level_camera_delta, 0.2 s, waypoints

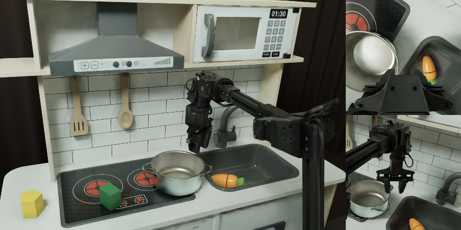R 76 337 640, 0 100 2, 60 -2 80, 26. Camera 416, 2 38 92, 100 -4 0

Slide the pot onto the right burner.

R490503496500501501499
